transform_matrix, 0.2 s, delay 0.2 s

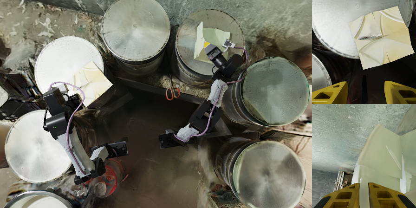R 458 -413 1012, 90 40 -15, 3 -41 -91, 9. L 280 259 1118, 42 9 -90, 25 -97 2, 39. Camera 132 -79 2111, 7 -3 -100, -17 -98 2
right matrix: 0.427 0.031 0.904 0.458 -0.821 -0.406 0.402 -0.413 0.380 -0.913 -0.148 1.012; gripper: 0.009
left matrix: 0.871 0.246 0.424 0.280 0.228 -0.969 0.094 0.259 0.434 0.015 -0.901 1.118; gripper: 0.039

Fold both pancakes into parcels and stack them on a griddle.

right matrix: 0.403 -0.210 0.891 0.447 -0.724 -0.668 0.170 -0.427 0.559 -0.714 -0.421 0.992; gripper: 0.000
left matrix: 0.871 0.246 0.425 0.280 0.228 -0.969 0.094 0.259 0.435 0.015 -0.900 1.118; gripper: 0.040
